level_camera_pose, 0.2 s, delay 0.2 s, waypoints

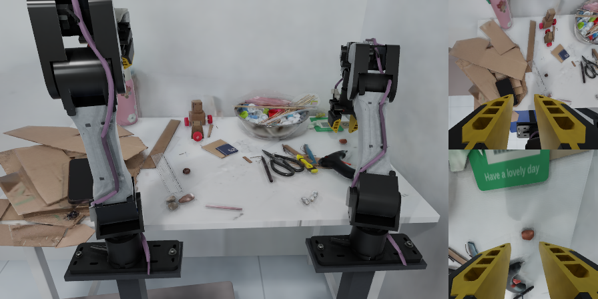R 379 461 976, -1 100 2, 100 1 -2, 41. L -240 194 748, -1 88 47, 100 0 1, 30. Camera 509, 0 48 88, 100 0 0
R595615494499600502600501498041 L440548437499588547600500501030

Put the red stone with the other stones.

R595615494499600500600501498041 L440548437498588547600501501030
